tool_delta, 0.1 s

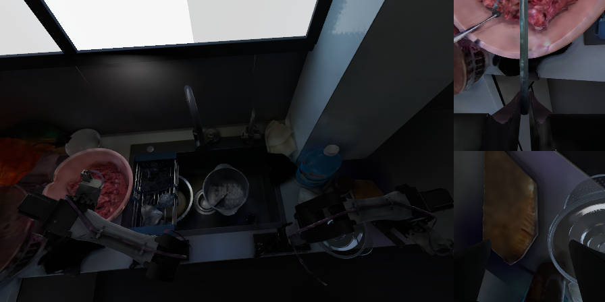R 538 824 172, 43 89 -13, -76 28 -59, 87. L -469 745 143, -37 88 30, 89 43 -14, 8. Camera 977, -1 88 47, 100 2 0

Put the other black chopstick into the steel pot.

R500500500500500500501 L549571512491522492492
